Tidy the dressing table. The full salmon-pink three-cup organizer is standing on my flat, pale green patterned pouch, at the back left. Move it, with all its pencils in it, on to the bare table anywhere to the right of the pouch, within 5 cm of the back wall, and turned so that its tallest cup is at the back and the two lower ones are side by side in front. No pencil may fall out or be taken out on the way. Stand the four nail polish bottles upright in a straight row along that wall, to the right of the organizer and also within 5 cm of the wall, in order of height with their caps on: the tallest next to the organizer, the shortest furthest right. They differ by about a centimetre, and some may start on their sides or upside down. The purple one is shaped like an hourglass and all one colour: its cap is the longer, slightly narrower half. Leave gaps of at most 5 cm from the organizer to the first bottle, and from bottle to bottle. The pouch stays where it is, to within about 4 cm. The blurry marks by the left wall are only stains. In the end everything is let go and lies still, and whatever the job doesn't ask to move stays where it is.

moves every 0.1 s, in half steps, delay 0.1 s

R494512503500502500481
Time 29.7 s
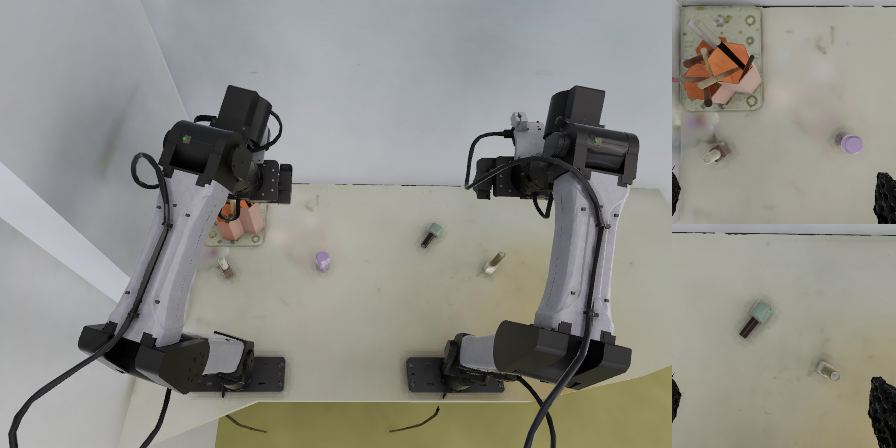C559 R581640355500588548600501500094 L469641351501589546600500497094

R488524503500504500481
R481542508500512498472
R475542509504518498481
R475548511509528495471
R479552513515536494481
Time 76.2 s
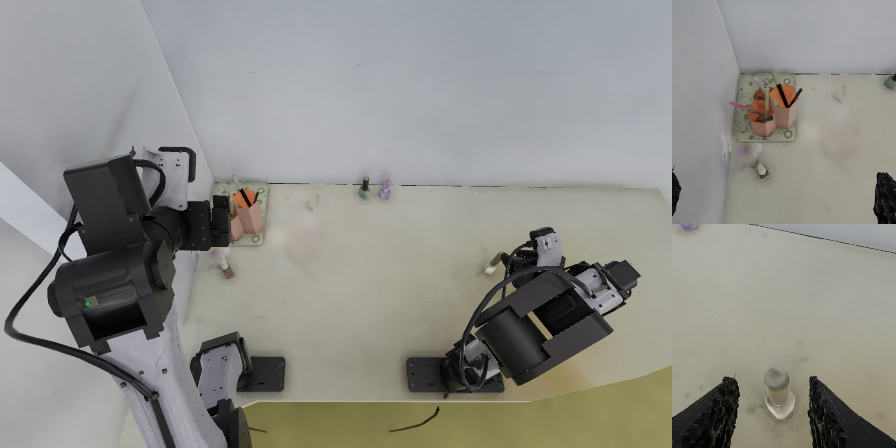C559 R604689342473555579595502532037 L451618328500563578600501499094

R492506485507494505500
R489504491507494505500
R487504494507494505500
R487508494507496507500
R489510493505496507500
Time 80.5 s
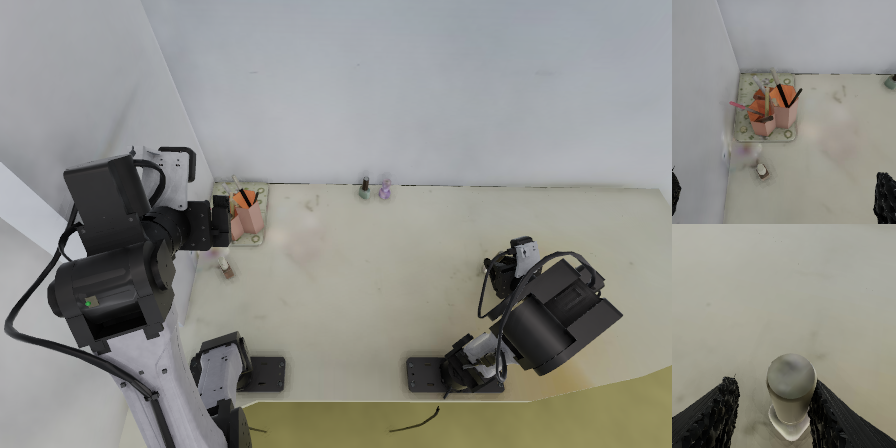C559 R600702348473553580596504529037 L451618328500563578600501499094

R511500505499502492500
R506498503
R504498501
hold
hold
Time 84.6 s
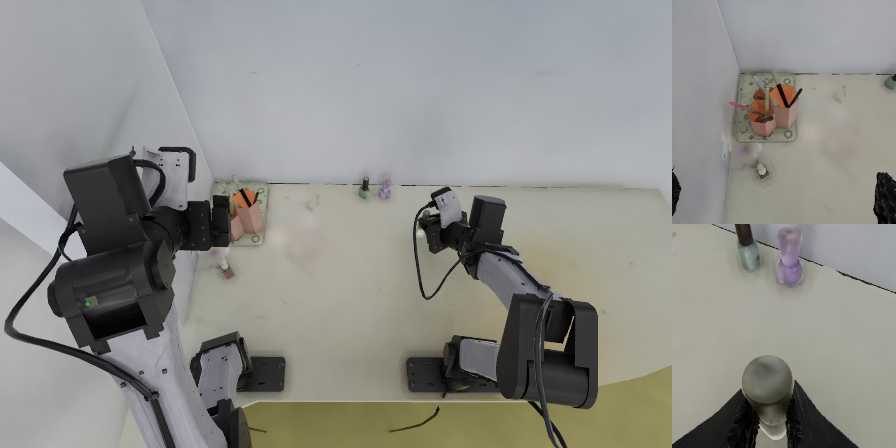C559 R557692369460559570588505546015 L451618328500563578600501499094

R445468576518518498490
R464464569520518499490
R467460573522522499490
R461460575522524501490
R442460582522522501490
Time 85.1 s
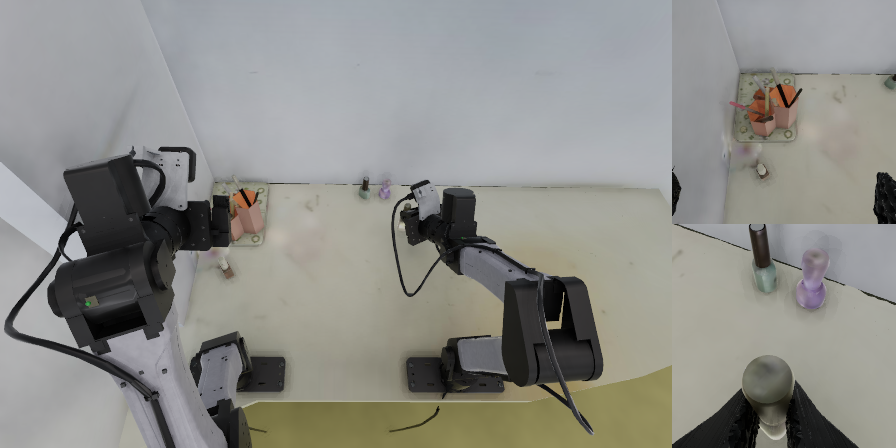C559 R545693375462559571589504545015 L451618328500563578600501499094

R459460572520520501490
R461460573523524503490
R457462576523526503490
R437466578523524505490
R454466568523522505490
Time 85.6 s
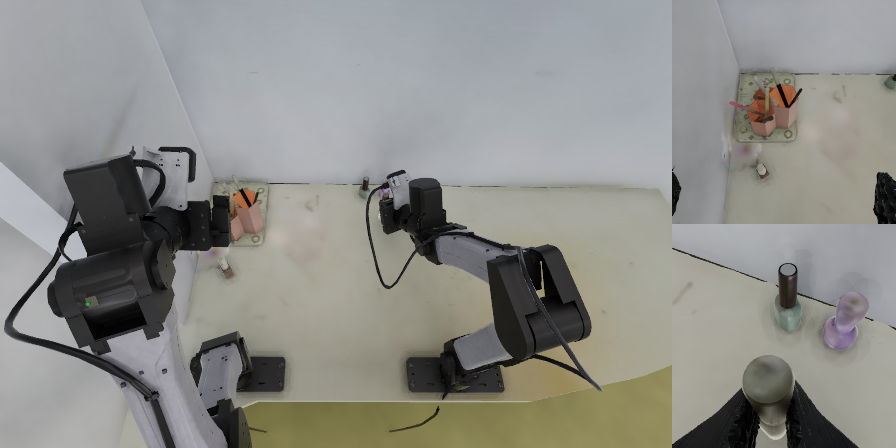C559 R530693383464558573591503542015 L451618328500563578600501499094

R458464570523524505490
R453464575523526505490
R434466581523526505490
R450468567523524505490
R456470566523524507490
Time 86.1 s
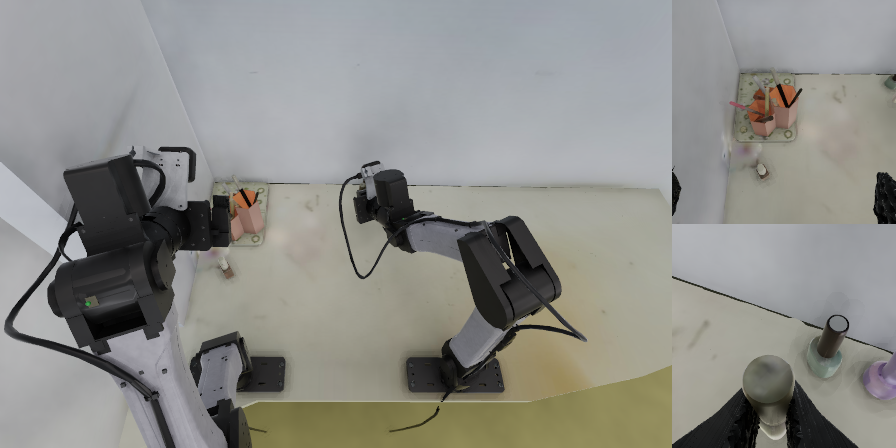C559 R518693390468556577593502537015 L451618328500563578600501499094

R454476570521526507490
R437478578521526507490
R450476565521522507490
R453478562521522505490
R456484566519524506490
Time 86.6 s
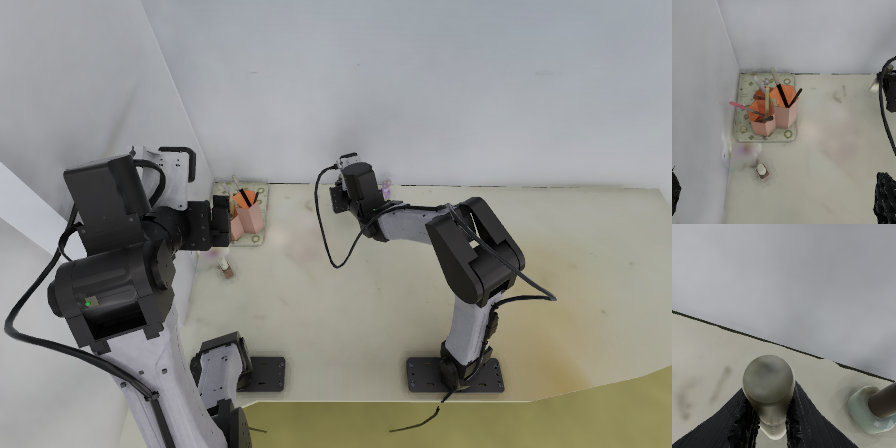C559 R507693399473553581595501531015 L451618328500563578600501499094

R447490571519524506490
R455494558517520506490
R473508540510516503490
R487518528506514501490
R491522523504512499490
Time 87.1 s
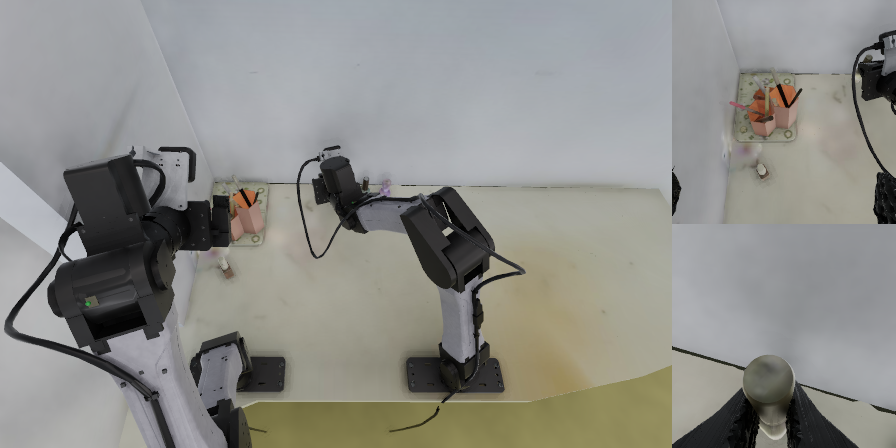C559 R498696405475551582596501528015 L451618328500563578600501499094

R490524519502510500490
R490520517502508500490
R492512517504508499490
R494510515504508501490
R493512511504506501490
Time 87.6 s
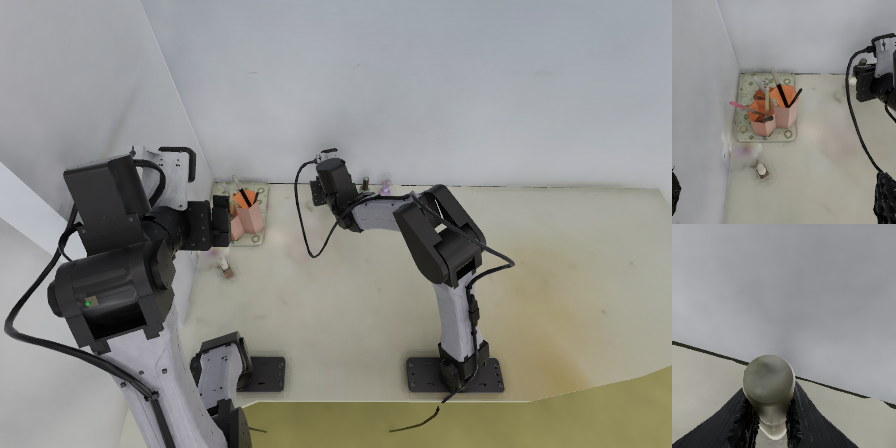C559 R498699405476554581596501528015 L451618328500563578600501499094

R493518509502506500490
R493522507
R493520507
R493514511504506501490
R495508511504506501490
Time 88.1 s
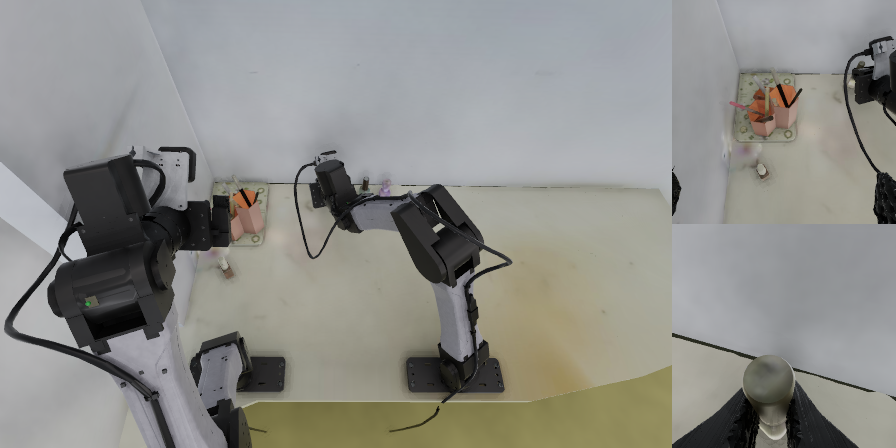C559 R497701405476555580596500528015 L451618328500563578600501499094

R496508513504506501490
R496508513504506501490
R496506513506506503490
R496502513506506503490
R496494513506504503490
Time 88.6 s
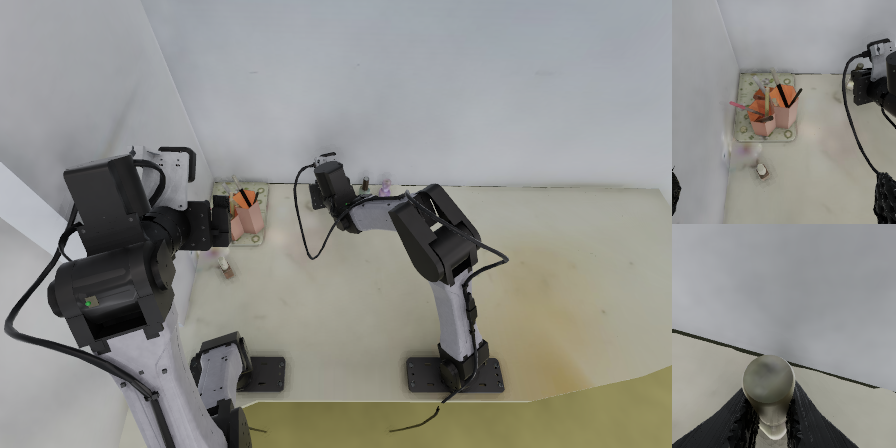C559 R497703405476556580596501528015 L451618328500563578600501499094

R497494510506504501490
R499494508506504501490
R501494506504504501490
R503494506
R502494504
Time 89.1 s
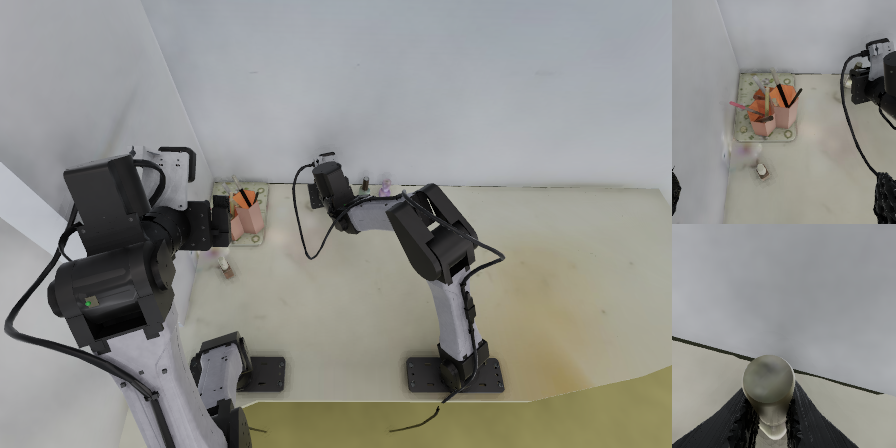C559 R497703406477554581596501527015 L451618328500563578600501499094

R501494504
R500496502
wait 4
R500498502500500500519
R500498500500500500519
R500498500500500500516
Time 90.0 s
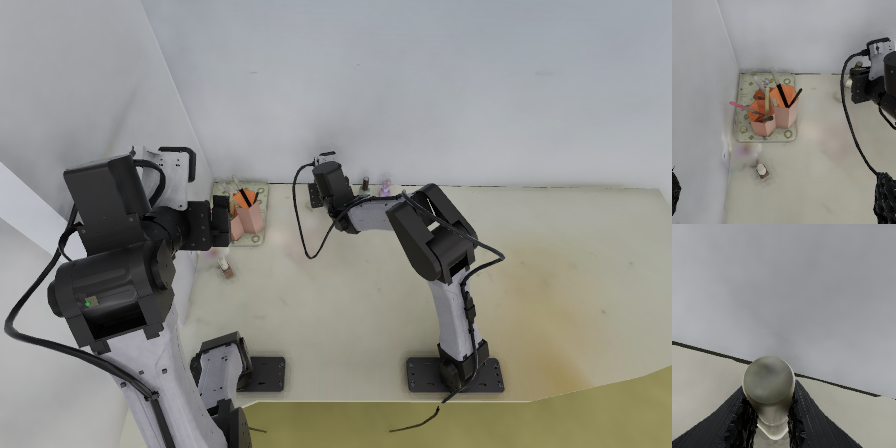C559 R496702406477553582597501526032 L451618328500563578600501499094

hold
R504504498
R504504498
R506494487
R507486479
R512472464
R516460450
R499452430500492498500
R481452418498486500500
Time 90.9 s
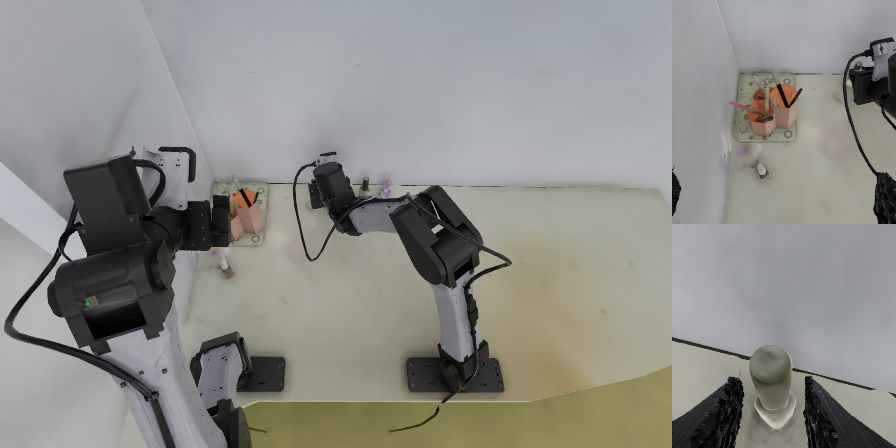C559 R497697402477552582596501526033 L451618328500563578600501499094

R462472410496478499500
R454488409494474497500
R453500413493472495500
R451502414491468495500
R447500412491464495500
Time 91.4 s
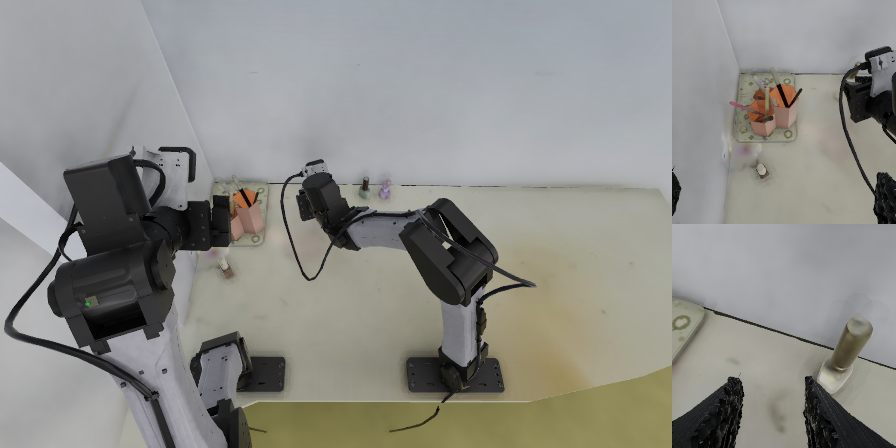C559 R486693388465551578592502540033 L451618328500563578600501499094

R442498411493460495500
R440498409493458495500
R440502407495458495500
R440502407495458495500
R442502405495456493500
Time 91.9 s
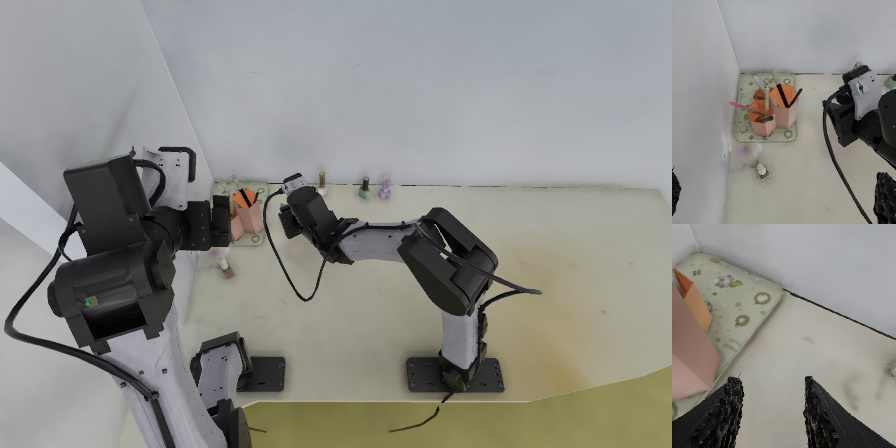C559 R474692376452552571583502555033 L451618328500563578600501499094

R442500405495456495500
R442498407497456494500
R444496404497456494500
R444496404499454494500
R444494404499454496500
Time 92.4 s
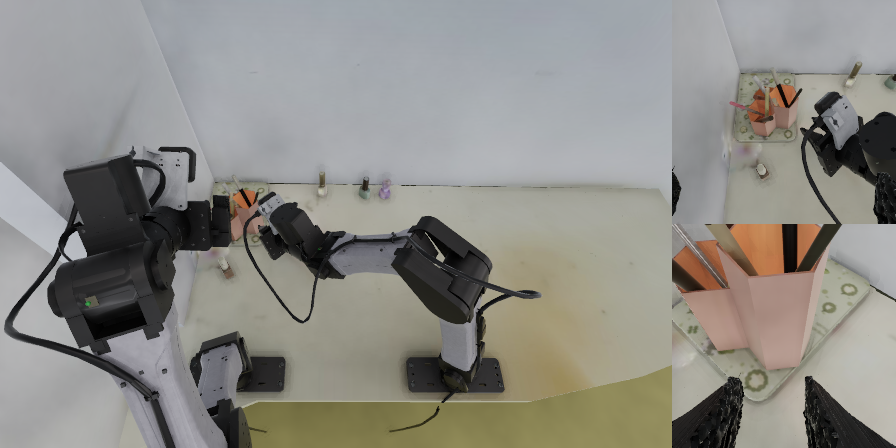C559 R460693360437553557568501574033 L451618328500563578600501499094

R448494410499456496500
R455494417500460498500
R460494426500464498500
R466494438500468498500
R473492447500474500500
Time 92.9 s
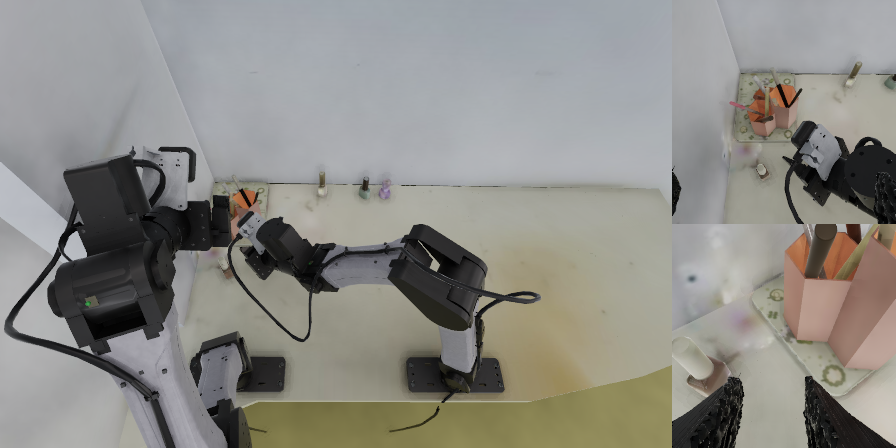C559 R453693349429554546555501584033 L451618328500563578600501499094

R474494455500476500500
R477496461500478500500
R477496465500480500500
R478498467500482500500
R478500467500482500500
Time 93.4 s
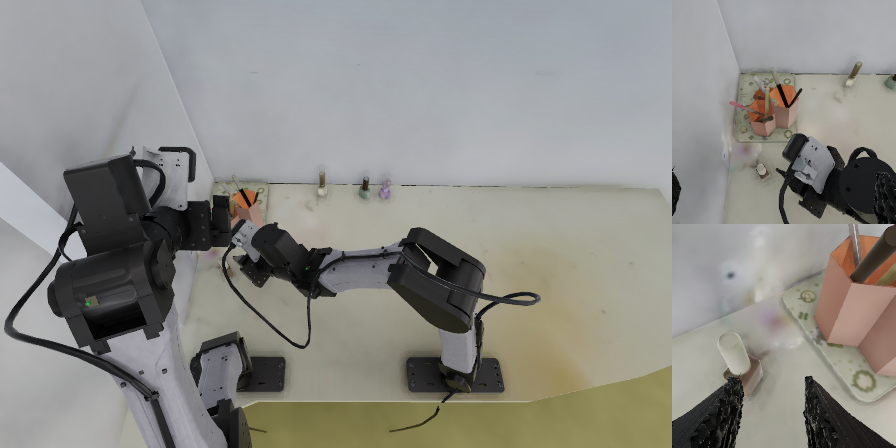C559 R450692345426553542550500587033 L451618328500563578600501499094

R478504467500480500500
R480506470500482500500
R483506474500484500500
R485502478500486500500
R485500480500486502500
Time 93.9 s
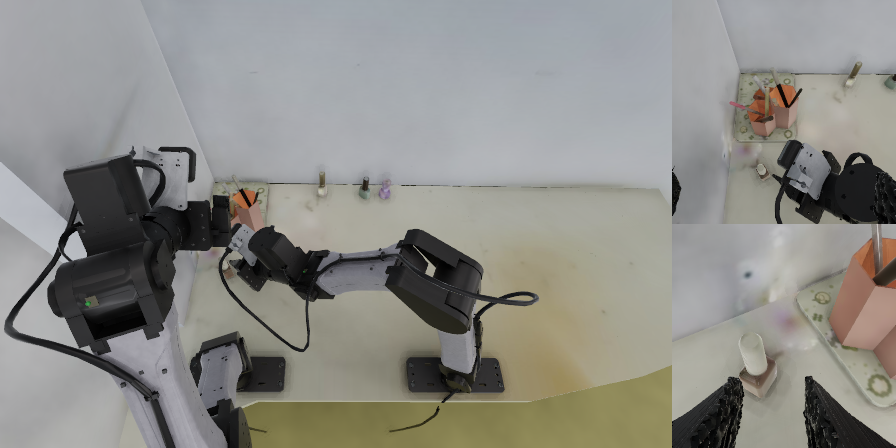C559 R449693342425554540547500588033 L451618328500563578600501499094

R486500482500486502500
R488500481500488500500
R488502483500488500500
R490502485500490500500
R493502489500492500500
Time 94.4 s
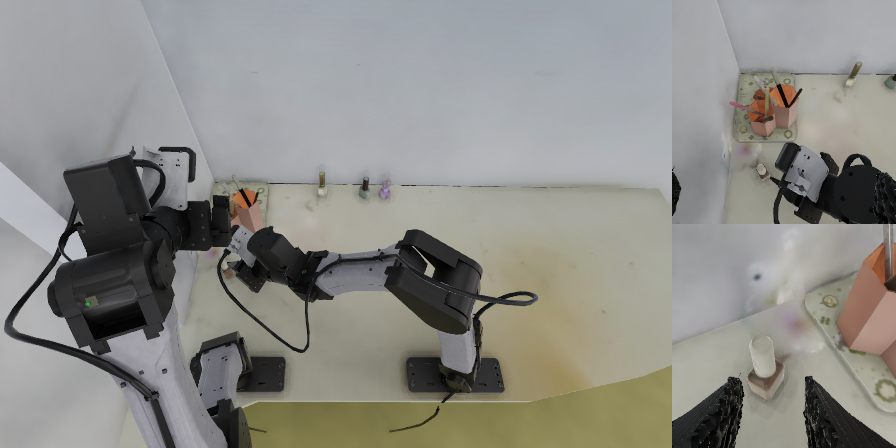C559 R447693341424553537543500590033 L451618328500563578600501499094

R497500494
hold
hold
hold
hold
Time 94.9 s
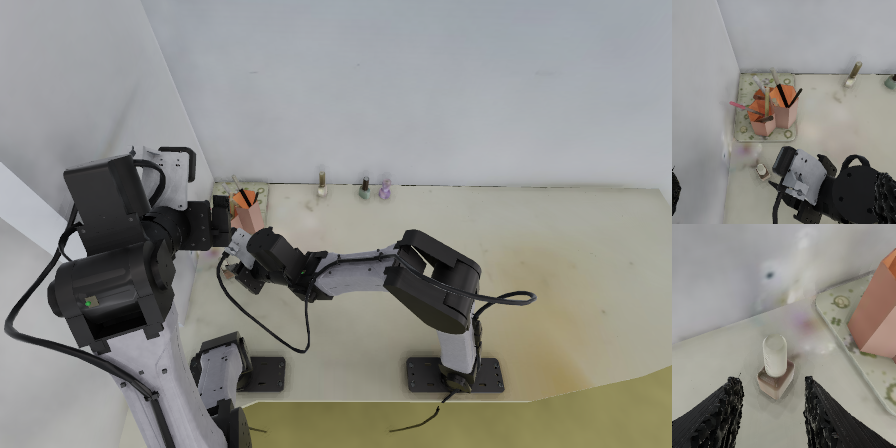C559 R447693340423553535542500591033 L451618328500563578600501499094

R487514508500506500500
R475526511500508500500
R475530511500510500500
R479530513498510500500
R486522518500512500500
R485514524500514502500
